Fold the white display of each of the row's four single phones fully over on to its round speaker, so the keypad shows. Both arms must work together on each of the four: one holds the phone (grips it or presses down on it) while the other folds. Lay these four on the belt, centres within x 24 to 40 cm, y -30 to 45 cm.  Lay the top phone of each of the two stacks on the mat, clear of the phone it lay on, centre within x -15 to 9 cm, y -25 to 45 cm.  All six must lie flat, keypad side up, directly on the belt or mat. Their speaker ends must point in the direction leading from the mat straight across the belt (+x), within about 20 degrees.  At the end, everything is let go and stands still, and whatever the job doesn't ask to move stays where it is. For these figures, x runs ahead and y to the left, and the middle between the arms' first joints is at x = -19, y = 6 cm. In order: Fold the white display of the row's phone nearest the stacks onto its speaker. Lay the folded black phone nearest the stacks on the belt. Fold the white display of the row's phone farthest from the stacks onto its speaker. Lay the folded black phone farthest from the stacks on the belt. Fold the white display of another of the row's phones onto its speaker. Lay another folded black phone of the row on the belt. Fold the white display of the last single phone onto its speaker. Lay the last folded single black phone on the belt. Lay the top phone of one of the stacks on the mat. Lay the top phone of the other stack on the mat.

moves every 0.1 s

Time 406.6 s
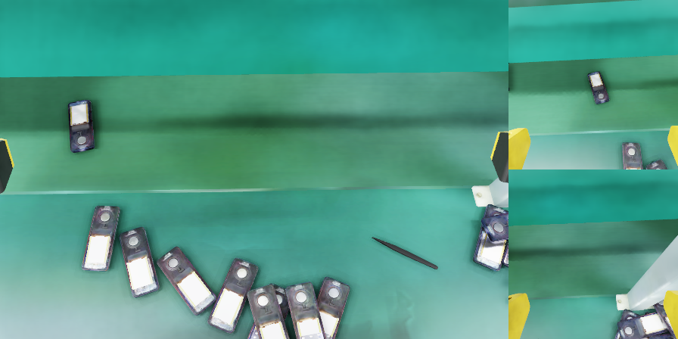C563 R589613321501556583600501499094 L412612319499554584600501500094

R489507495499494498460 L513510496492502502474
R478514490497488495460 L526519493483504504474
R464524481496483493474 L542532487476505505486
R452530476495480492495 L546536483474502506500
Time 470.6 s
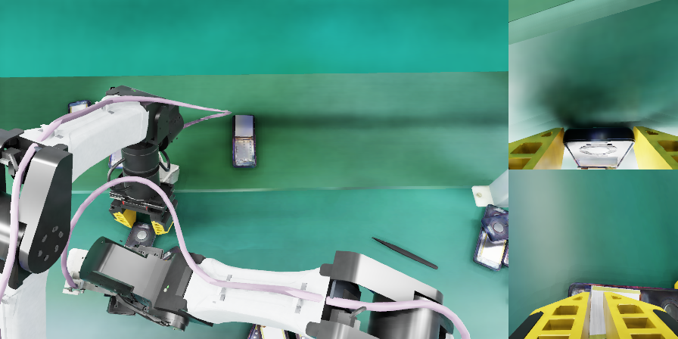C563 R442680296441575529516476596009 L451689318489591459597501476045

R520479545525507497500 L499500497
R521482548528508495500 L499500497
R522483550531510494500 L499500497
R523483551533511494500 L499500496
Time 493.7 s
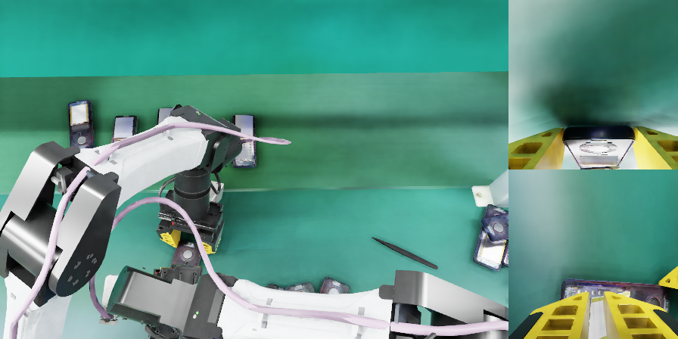C563 R462679288459585534510467594010 L472689309489591459597501476045

R525481554533514494500
R525478554530515496500 L500500498
R525475552525516497500 L500500497
R525475549522516498500 L500500496
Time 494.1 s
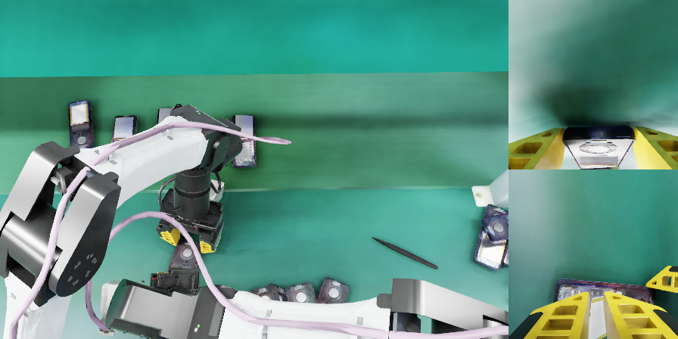C563 R462677289458580543508456590010 L472689310488591460597501474045

R525475546520516498500 L500500496
R524477542518515498500 L500500496
R523483536515513498500 L499500496
R521490527510511497500 L499500496
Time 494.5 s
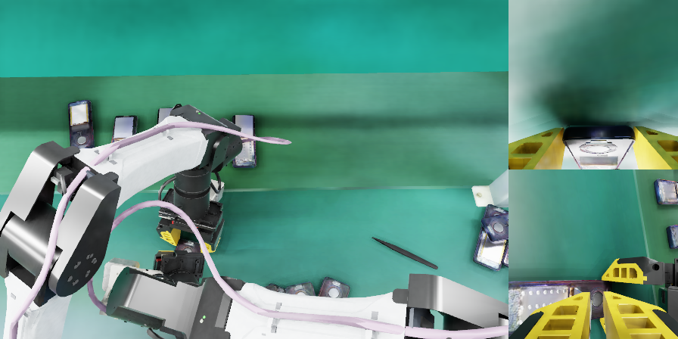C563 R464671298462573557517445582009 L472689309488591460597501475045

R517497514506507496500 L500500496
R512498504504503497500 L500500497
R509499500503502497500
R509499499502501498500
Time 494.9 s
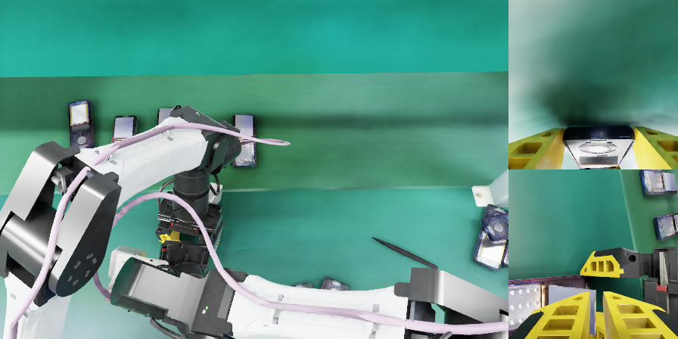C563 R466671301465572560519443580009 L472689308488590458597501476045

R508499499502501498500 L501500502
R507499499 L501500502
R504496499 L501500502
R501494499 L501500502
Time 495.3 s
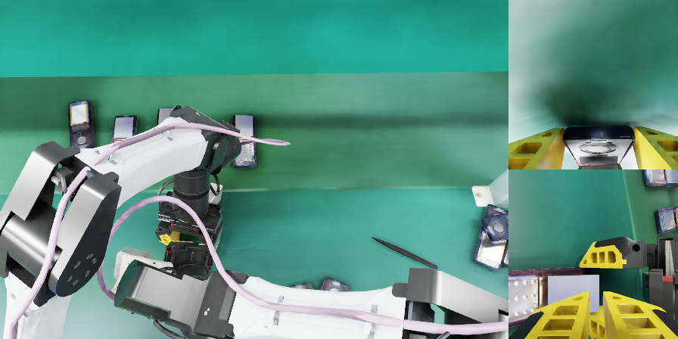C563 R468672301468572561518441579009 L472689308488590458597501476045

R500494499 L501500502
R499494499 L501500502
R500496500 L501500502
L501500502
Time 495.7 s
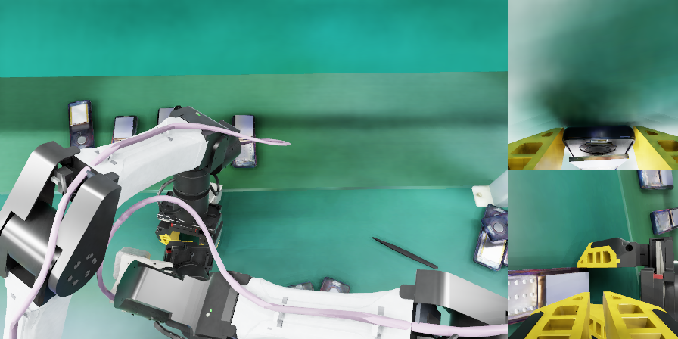C563 R468670301467571562519441579009 L472689308488590458597501476045

L501500502
L501500502
L501500502
L501500502
R506496496497502500500 L501485502505500499507
R512492491495504499500 L501471502509500498500
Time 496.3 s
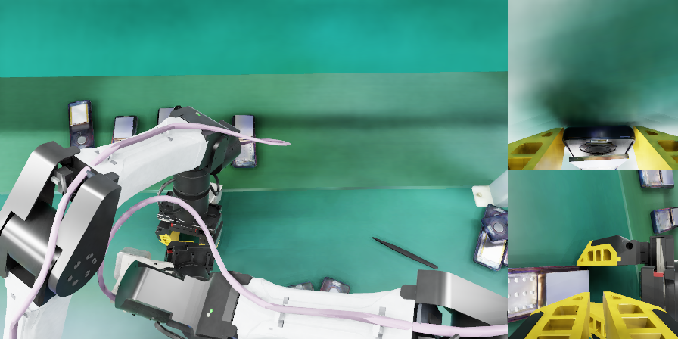C563 R469670301468572561519441579009 L471689308488590458597501476045

R517488487493506499500 L500456501512500497500
R513490489493506500500 L502458503512500496500
R520489487492507500500 L502463518514499496500
R527488485490508500500 L500475530513496497500
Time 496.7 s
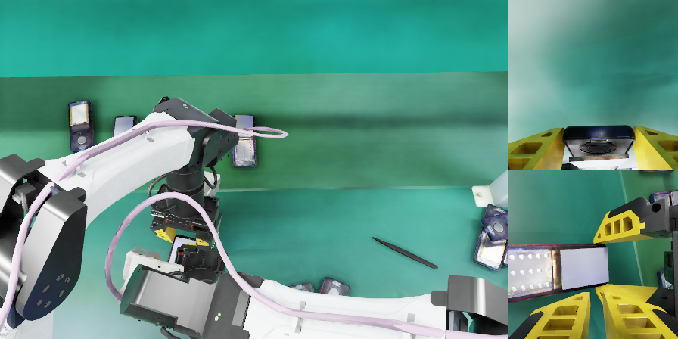C563 R474666298472575559522445580009 L472679309492594467597500477045

R529486483490508500500 L500481537513496497500
R536489485489508500540 L502480546515495497500
R541496487489508498540 L501481550515495497500
R544503490488508497523 L502484550515495498500
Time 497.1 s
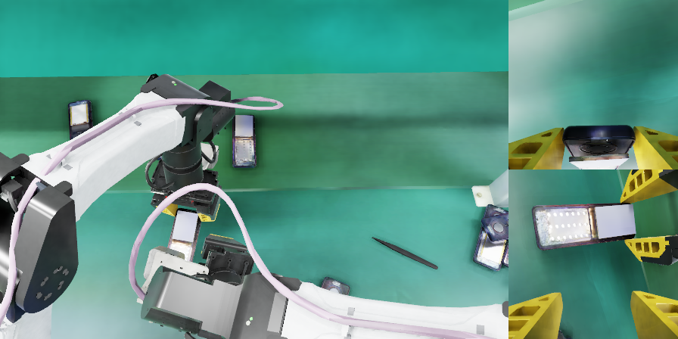C563 R484661294474579556528451583048 L473675321496597478598500481045

R546505494488508497500 L502485550514495498500
R547505499487509497500 L502485550514495498500
R545505501488509498500 L502485550514495498500
R544506500488508498500 L501484550515495499500
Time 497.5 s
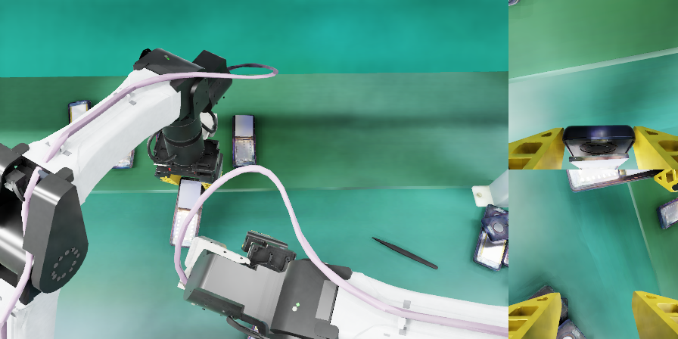C563 R498660295480584550534458584050 L474672334499599489599499486045

R545507498487508498500 L500484551516494499500
R542507498488507498500 L500484549515494499500
R543506498488507498500 L500484549515494499500
R544506498487507498500 L501483551516494499500
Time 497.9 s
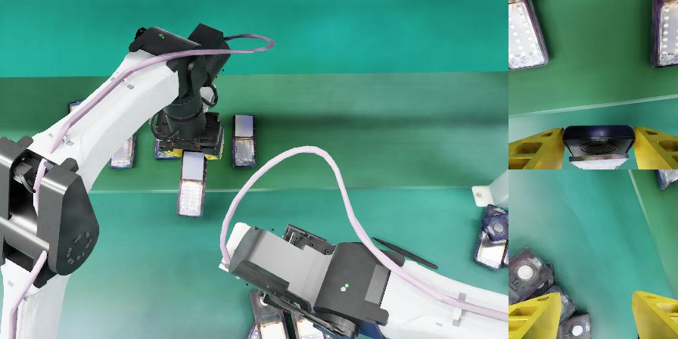C563 R512660296484588545541465584050 L475669347500600500600500491045

R542506497487506497500 L500484548515494499500
R542506497487506497500 L498484544516494500500
R543507495487505497500 L494484540516493500500
R542508494487504497500 L493484537516493500500
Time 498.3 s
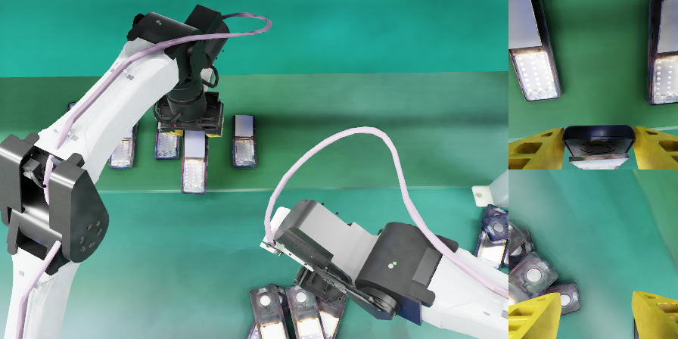C563 R526660298489592538549472583050 L474667356499600510600501495045

R543507495487504497500 L499487544518493498500
R542506494486503497500 L504491551521493497500
R540506494487503498500 L507494552521494497500
R541506493486503498500 L507500544518495497500
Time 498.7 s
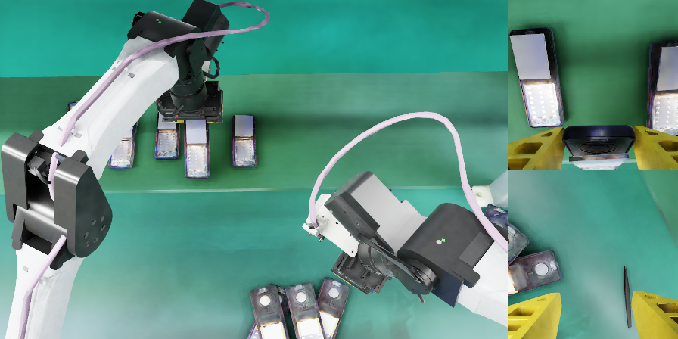C563 R540660300493595531555478580050 L474669365499598520600501500045

R541506492486503498500 L506501538514497497500
R539506493486502498500 L505501531512497498500
R539506492486502499500 L502509532510498498500
R540506492485501499500 L500514534510498498500
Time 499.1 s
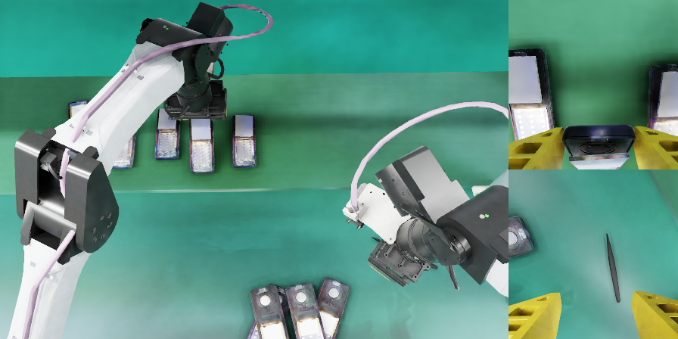C563 R554661302498597524562483577050 L475674369499597523600501501046

R537505492486501500500 L499516535509498498500
R534504492486501500500 L499521535509499498500
R529503492486500501500 L500521532509499499500
R525502494487500501500 L501517529508500499500
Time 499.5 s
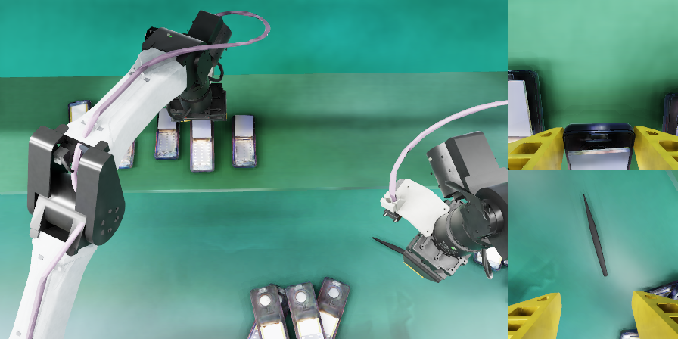C563 R567662302501599514566488574050 L475682374499597524600500503046

R516500496490500502500 L501510526508500499500
R512499497490500502500 L501507525508500499500
R510499497490501503500 L502504524509500498500
R509500497489502503500 L502501524509500498500
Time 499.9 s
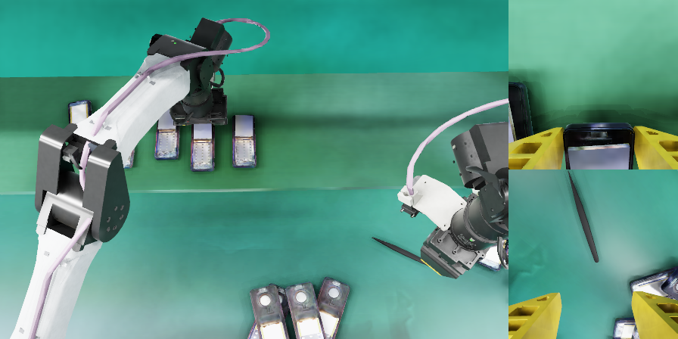C563 R573662302502600509568492573050 L475687375499597523600501503046

R508500496490503503500 L502500524509500498500
R504500495491502503500 L502500523509500498500
R500499496493501503500 L502499521508501499500
R498499496494500503500 L503498518507501499500
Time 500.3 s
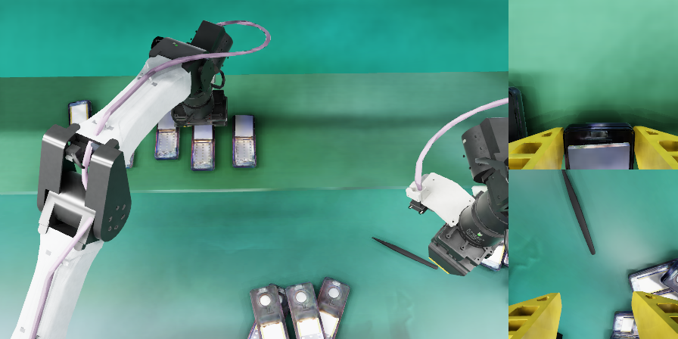C563 R576662302503600505570495571050 L475688375498597523600501503046

R497500496495500503500 L503499515506501500500
R497500496495500503500 L503501513505501500500
R497500497495500503500 L503501513505501500519
R497500497495500503500 L503500513505501500519
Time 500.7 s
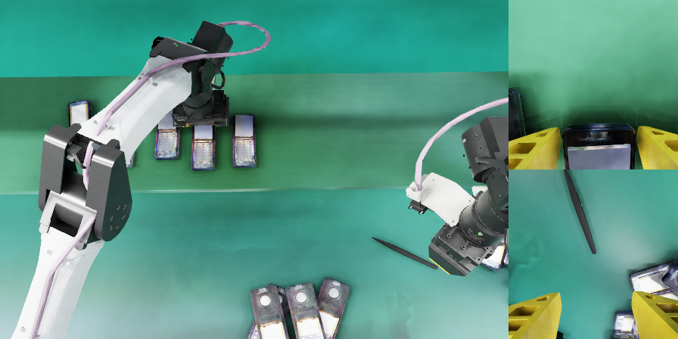C563 R576662302502600503570496572050 L475689375498597522600501503057

R497500497496500503500 L503499514506501500512
R497500497497500502500 L503497513506501500500
R498500498 L503497513506501500500
L503497513506501500500
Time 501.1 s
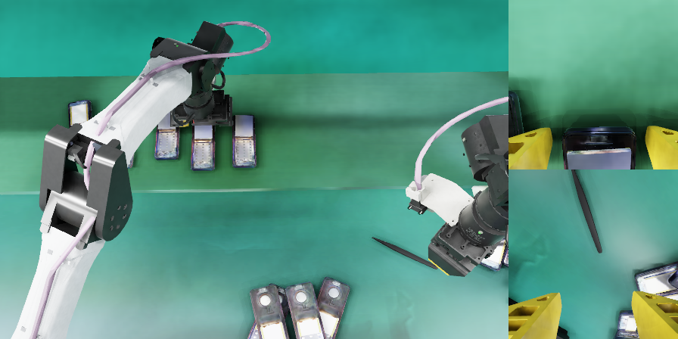C563 R575662301500600500570500572050 L475689376498597523600501503063

L502498512505501500500
L502498510504501500500
L501497506503501500500
L500498503
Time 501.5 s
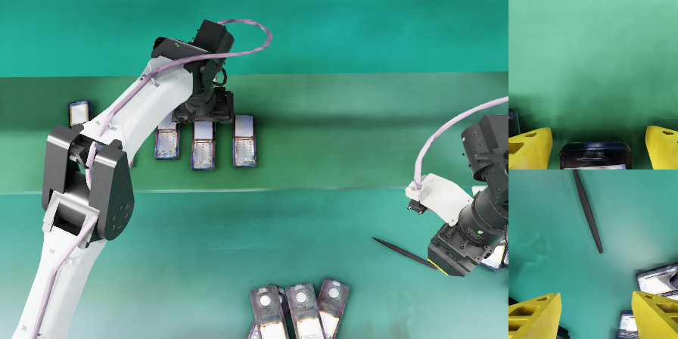C563 R575662301500600500570500572050 L476689379498596527600501502063

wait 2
L500499498
L500499498
L500499498
L500499498
L500498499
L500498499
L500499499
L500498499
L500475499501500499500
L500451499503500498500
